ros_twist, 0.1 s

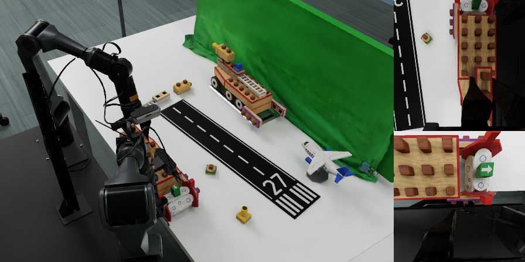R 95 -162 91, 12 -1 -99, 0 -100 1, 98. L 174 40 116, 0 -35 -94, -100 0 1, 31. Camera -192 -832 994, 41 62 -67, 84 -55 0

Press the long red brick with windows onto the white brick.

right_twist: {linear: {x: 0.000, y: 0.000, z: 0.000}, angular: {x: 0.00, y: 0.00, z: 0.00}}
right_gripper: {position: 0.098}
left_twist: {linear: {x: 0.000, y: -0.001, z: -0.008}, angular: {x: 0.15, y: 0.02, z: 0.00}}
left_gripper: {position: 0.000}
